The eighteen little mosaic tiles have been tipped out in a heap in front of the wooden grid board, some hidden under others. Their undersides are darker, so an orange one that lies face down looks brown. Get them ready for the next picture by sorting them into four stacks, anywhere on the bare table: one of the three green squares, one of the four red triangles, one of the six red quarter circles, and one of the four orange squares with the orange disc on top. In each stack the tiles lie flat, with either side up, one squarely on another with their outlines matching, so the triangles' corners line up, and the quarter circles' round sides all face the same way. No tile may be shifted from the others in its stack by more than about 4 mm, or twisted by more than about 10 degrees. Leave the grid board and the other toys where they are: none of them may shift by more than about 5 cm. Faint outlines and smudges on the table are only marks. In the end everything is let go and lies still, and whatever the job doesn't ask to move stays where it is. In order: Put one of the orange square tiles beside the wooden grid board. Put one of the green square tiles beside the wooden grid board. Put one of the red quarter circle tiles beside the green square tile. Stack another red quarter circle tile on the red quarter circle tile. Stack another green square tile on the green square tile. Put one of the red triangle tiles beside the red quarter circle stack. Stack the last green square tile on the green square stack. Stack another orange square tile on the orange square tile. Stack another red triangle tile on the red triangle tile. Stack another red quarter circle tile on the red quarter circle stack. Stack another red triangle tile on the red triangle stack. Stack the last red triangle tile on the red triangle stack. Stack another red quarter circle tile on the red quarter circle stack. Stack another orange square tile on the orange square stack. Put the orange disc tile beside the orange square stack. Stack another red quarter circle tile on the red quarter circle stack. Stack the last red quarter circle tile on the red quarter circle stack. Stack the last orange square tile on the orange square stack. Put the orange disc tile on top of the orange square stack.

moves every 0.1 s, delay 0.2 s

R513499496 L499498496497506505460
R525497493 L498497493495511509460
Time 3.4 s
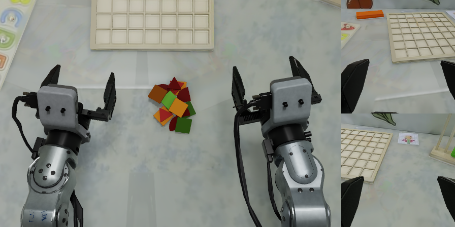C582 R536648290483531594598501518082e547638203 L466652289516533593599498483076e455641202

R535495491 L501495490493516512463
R536493491 L504495489492516511482
R537493491 L506496488492516512493
R538494491 L507498488491516512500
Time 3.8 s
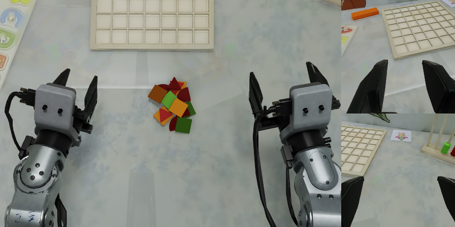C582 R547647287483531593598500518082e551637200 L466651287526543586594511466033e448639205

R539494491 L509499488491516512500
R540495490 L510500488491516512500
R528496493 L513502487491516512500
R516497497 L514502487491517513500
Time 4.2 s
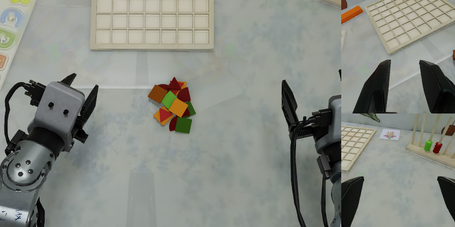C582 R557646284482531593598501518082e554635198 L468649284534554577584519450032e441636210

R506498499 L516503488491517513500
R505499499 L516504488490516513500
R504499500 L517506488490515513500
R504499500 L517508488489515514500e495484540
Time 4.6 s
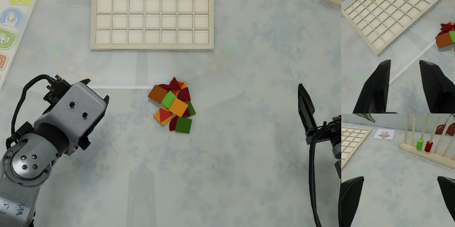C582 R560645283483531594598501518082e555634197 L474649281539565565568527432032e436632220

R503499500 L517510489489516514500e497480541
R502499500 L518511489489516514500
L517512490489515514500
L518512491488515515500
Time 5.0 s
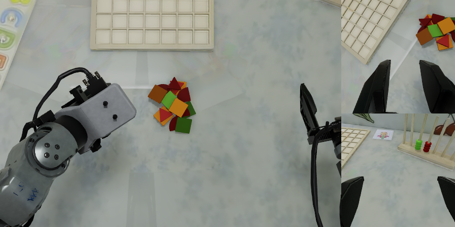C582 R561645283483531594598501517082e556634197 L482649278539578549545531416032e436624237

L518513491488515515500
L518514492488515515500
L517513495489514514500
L517511499490514515500
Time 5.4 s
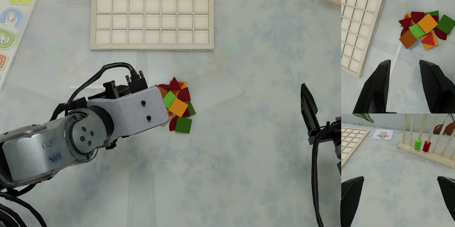C582 R561645283483531594599501517082e556634197 L490652276533588533522527406032e441615250

L515510502490514515500
L515509506492514514500e527465524
L513509507493513514500
L513509507493513513500
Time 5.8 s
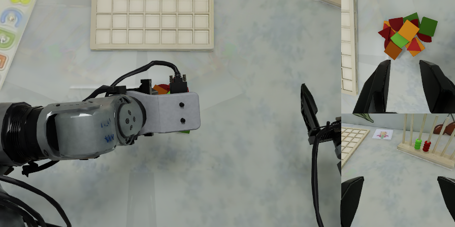C582 R561645283483531594599501517082e556634197 L497655275522596517498518402032e450606259

L508506507495508509500
L505503511497507508500
L506501511498507507500
L508499513499508507500
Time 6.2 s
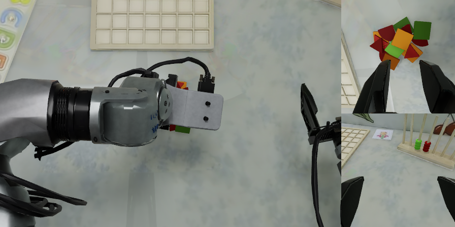C582 R561645283483531594598501517082e556634197 L500659275512599506483508402032e458599263

L506498512500505504500
L506497512499505505500
L506497513499507506500
L507497515499509507500
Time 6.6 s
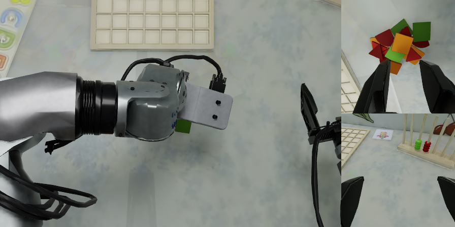C582 R561645283483531594598501517082e556634197 L501660276505600502475503403032e463596264

L504497514500505504500
L504495512
L503494510
L504493509503500499500
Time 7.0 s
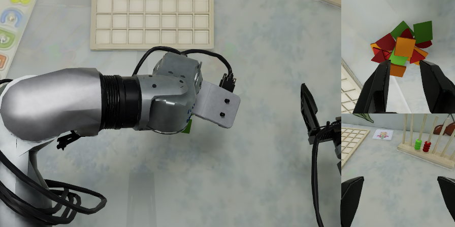C582 R561645283483531594598501517082e556634197 L502661278499600497467497406032e468595264

L504493509503499499500
L504492509503499499500
L503494507
L502496504
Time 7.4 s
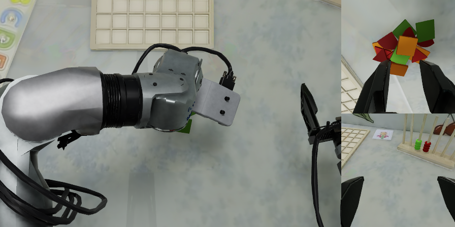C582 R561645283483531594598501517082e556634197 L502661279499600498467498406032e468595264

L501498502
L501498501
hold
hold
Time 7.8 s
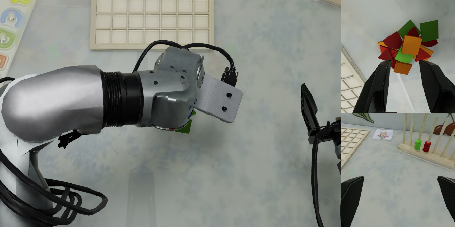C582 R561645283483531594598501517082e556634197 L503659280499600500467500406032e468594264

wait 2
L491500503497504497500
L484501506495508494500
L482501506495509494500
L487504501495510495500
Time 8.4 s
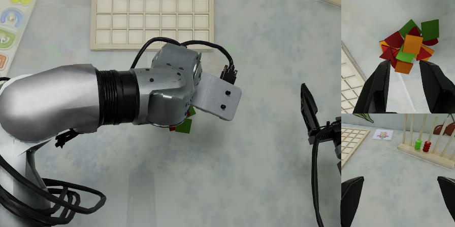C582 R561645283483531594598501517082e556634197 L500659282503600498466499406032e465594264

L489505499495509496500
L489505500496507496500
L490504501496505496500
L491504501497504497500
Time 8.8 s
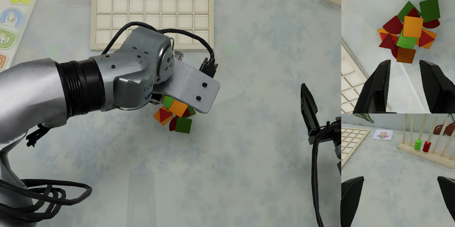C582 R561645283483531594598501517082e556634197 L496659283508599493456497410032e458593263

L491504501497504497500
L495505500496506496500
L498507500495507495500
L500506499496505496500
